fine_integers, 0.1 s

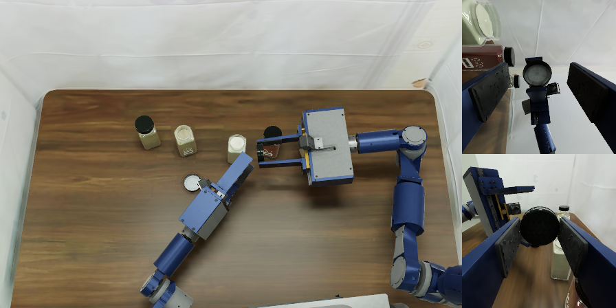R 411 -68 145, 3 99 -11, 100 -3 -2, 40. L 391 -25 145, 72 -69 11, -7 9 99, 64. Camera 64 37 1205, 32 -3 -95, -10 -99 0
41118,-6821,14452,-13227,-12629,-11621,4026,39149,-2516,14495,13702,5935,6425,6389

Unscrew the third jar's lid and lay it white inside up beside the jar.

40966,-6820,14525,-13193,-12731,-11755,0,39227,-2526,14647,13601,6008,6341,6452
